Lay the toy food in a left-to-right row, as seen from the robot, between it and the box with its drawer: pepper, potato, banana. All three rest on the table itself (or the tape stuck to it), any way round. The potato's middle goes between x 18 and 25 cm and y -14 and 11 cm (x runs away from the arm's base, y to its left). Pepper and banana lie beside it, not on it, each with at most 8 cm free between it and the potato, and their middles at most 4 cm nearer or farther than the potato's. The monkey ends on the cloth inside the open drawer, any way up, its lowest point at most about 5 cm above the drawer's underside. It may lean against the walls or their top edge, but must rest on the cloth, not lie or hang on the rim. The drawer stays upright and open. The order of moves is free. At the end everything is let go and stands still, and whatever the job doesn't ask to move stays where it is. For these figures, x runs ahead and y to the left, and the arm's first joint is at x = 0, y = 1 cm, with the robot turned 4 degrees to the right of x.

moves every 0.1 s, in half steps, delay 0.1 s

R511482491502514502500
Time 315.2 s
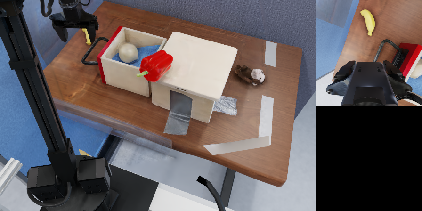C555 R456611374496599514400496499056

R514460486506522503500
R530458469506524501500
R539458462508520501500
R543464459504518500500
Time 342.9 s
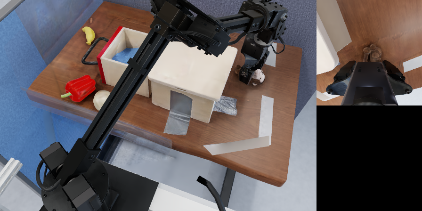C555 R557626359500600501435500424055

R496508498500500502460
R496506498498500502460
R496506500498500502460
R496506500500500502477
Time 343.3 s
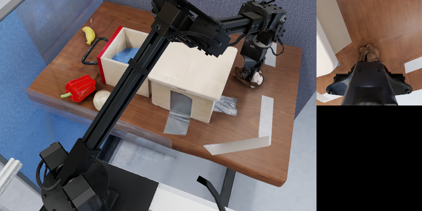C555 R557627359500600501435500424024

R498504498500500502477
R498504500500500500477
R496486500
R498468500
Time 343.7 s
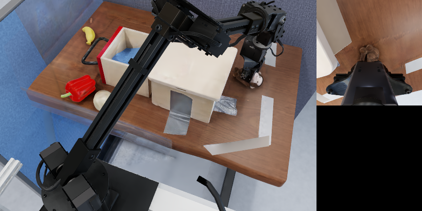C555 R557627359500600500435500424024

R500444498
R498426500
R502424502
R504430502
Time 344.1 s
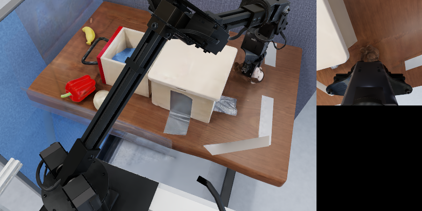C555 R556620358497600498435497424024

R502458502
R502482502
R500492500
R500492500
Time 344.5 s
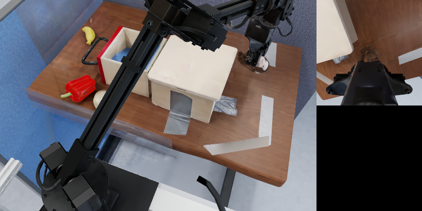C555 R556614358498600499435498424024

R500492500
R500492500
R500494500
hold
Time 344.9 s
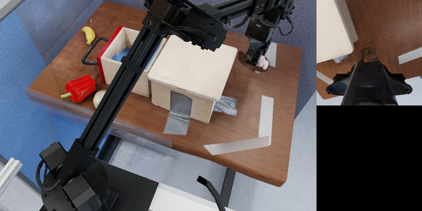C555 R556613358498600499435498424024

hold
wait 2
R500476500500502502490
R502452500500506500490
R481432504500512498490
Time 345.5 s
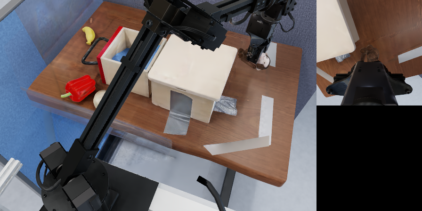C555 R556610358497600498435497424023

R457422503500516500490
R441448507502512498490
R428486509500508498490
R420504510500506500490
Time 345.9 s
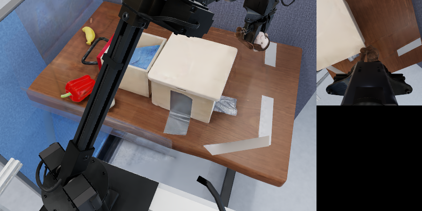C555 R548597358498600499426498433023

R451502506
R453502504502502500490
R439506507500506500490
R431504506500508500490
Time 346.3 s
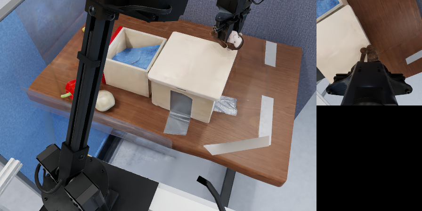C555 R536597359497600498422497437023

R450502510
R451504506500502498490
R439504507500506498490
R431504504500506498490
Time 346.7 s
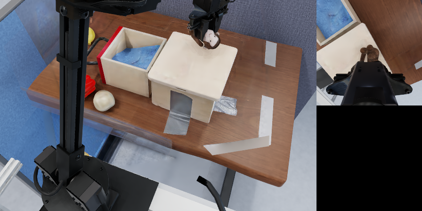C555 R525597360497600498419497442023

R449502508
R453504504500502498490
R439506505500506500490
R431504506500506500490
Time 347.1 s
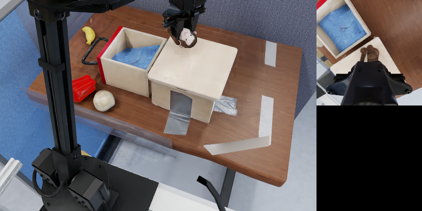C555 R513598361498600497416497446023

R451502508
R453504504502502498490
R439506505502506498490
R429506505500506498490
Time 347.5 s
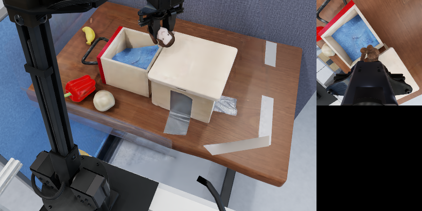C555 R502598362498600497413497450023

R451506506
R467530506502502498490
R467554504502508498490
R468558500498508498490
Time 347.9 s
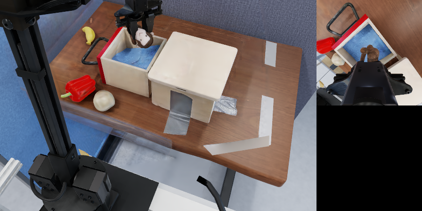C555 R492601363498600499411498455023

R476534499
R492534499
R500542500500502500490
R500544496
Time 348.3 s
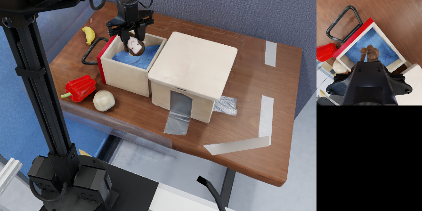C555 R488606364499600501410500457023

R502536498
R500530498
R500526498
R500522498
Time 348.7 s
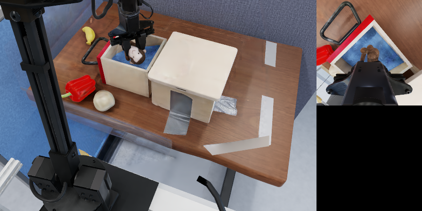C555 R488612364499600500409499458023

R500522500
R500524498
R500524498
R500516498498500500520
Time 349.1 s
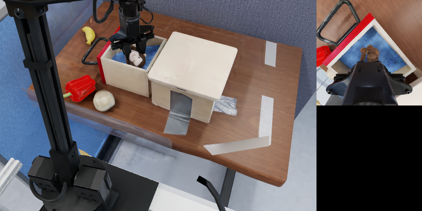C555 R488615364499600500409499458023

R500512498498502500520
R500510500500500500515
R500508500
R500508498
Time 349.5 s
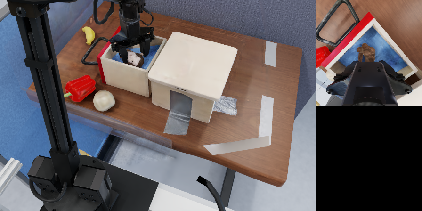C555 R488616364499600500409499459042

R500508498
R500506500
R500504498
hold
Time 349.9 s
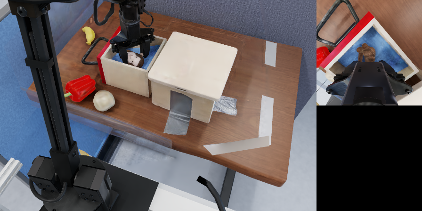C555 R488616364499600500409499459042

hold
hold
R500478500
R500456500
R488436513500504498500
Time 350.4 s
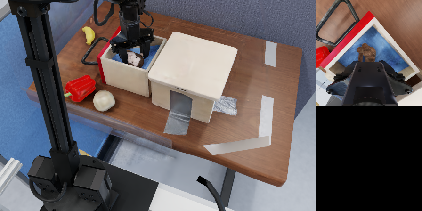C555 R488616363499600498409498459042

R478422528502506498500
R462448544
R450478550502502500500
R448492550
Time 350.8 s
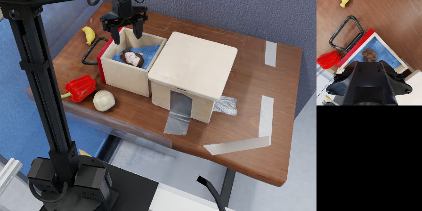C555 R483605369499600500407500462042

R448500548498502500500
R445500552
R446500550498502500500
R448504548
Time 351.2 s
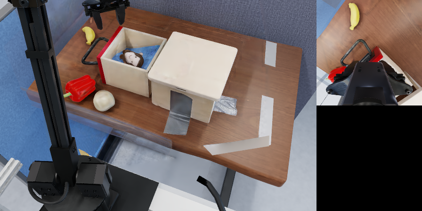C555 R473604380499600500407500464042

R450506550500504500500
R450508548
R454522545498504500500
R457536539
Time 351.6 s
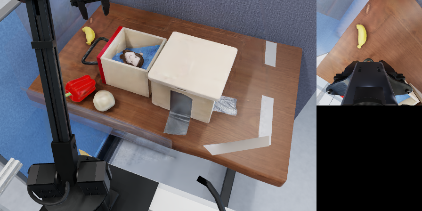C555 R464606391499600501406500467042

R462540532496504500500
R476526517
R487524508
R493526505500504500500
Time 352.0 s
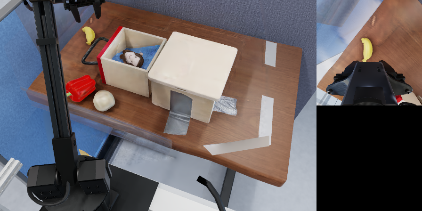C555 R458614396500600499405499469042

R494528503
R496522503
R496516503
R494516501
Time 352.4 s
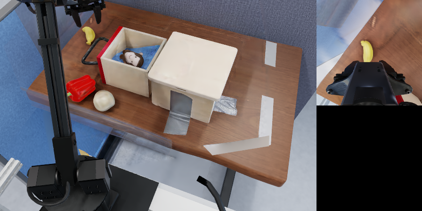C555 R457618397500600499405499470042

R496514503
R494514503500502500500
R494514503
R496510503
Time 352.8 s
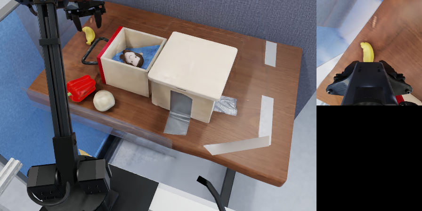C555 R457622397500600498404499471042

R496504501
hold
R498498502
R498496502
R498496502
R498496502
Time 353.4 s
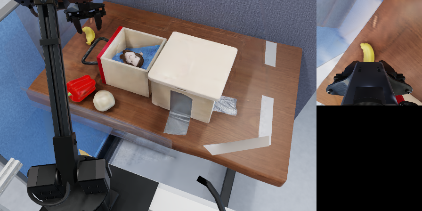C555 R456623397500600498404499471042

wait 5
R504516502
R510530503500496500500
R510536501
R506536499
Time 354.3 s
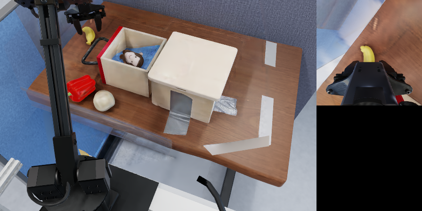C555 R456626398499600500404499471042

R502524498
R504514497
R504506497498498500460
R504504499498498500460
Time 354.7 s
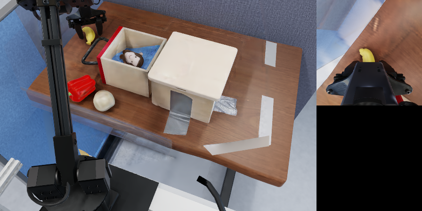C555 R456629399499600500404499471034

R504504497498500500473
R504504499500500500477
R504504499498498500477
R502502498498498500477
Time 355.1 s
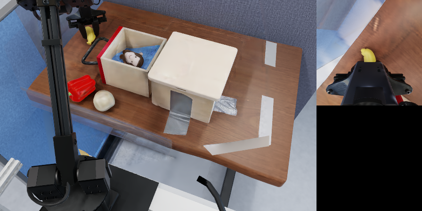C555 R456629399499600500405499470023

R500488498
R500474498
R502452500
R500436500
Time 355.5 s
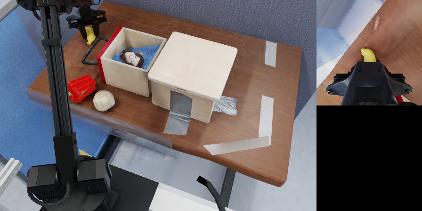C555 R456629398500600497405499470023

R500434502
R499434506
R500460502
R502482502
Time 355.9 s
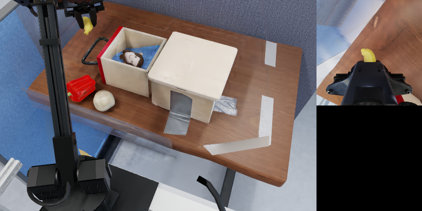C555 R456619398500600497405499469023

R502488502
R500490500
R500490502
R500490502
R500494500
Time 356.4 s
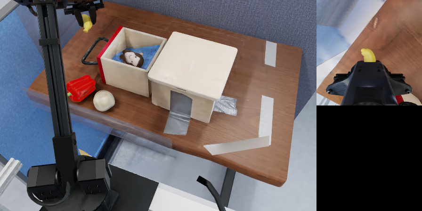C555 R456618398500600497405499469023

R500496500
hold
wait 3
R502476496500508500490
R503454494502516500490
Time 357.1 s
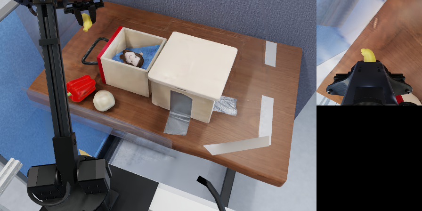C555 R456617397500600497405499469023

R511438475502526500490
R521430456502534500490
R531452441502532500490
R532482433500526500490
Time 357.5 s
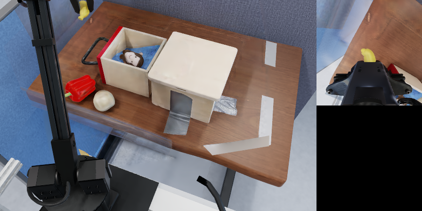C555 R458604392500600498401500487023

R532494435500524500490
R532498437500522500490
R532500437502522498490
R532504435502522498490
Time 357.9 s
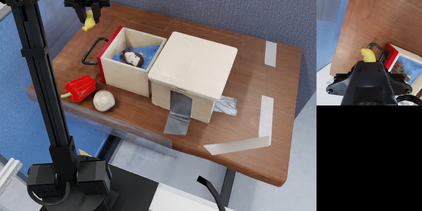C555 R464602378500600497400500502023

R532504435502520500490
R534504436502522500490
R534504436502522498490
R532506435502522500490
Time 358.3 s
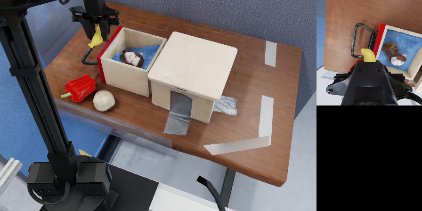C555 R471603365500600497401500516023

R532506433500522500490
R532506435500522498490
R532506437502522498490
R532508435502520500490
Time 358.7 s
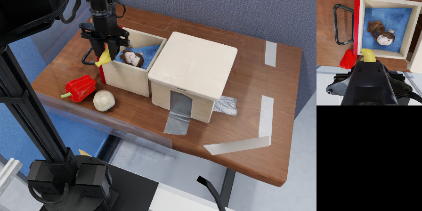C555 R476604351499600496405500530023

R534508436502520500490
R532520439502524498490
R527530443502526498490
R525532447500524500490
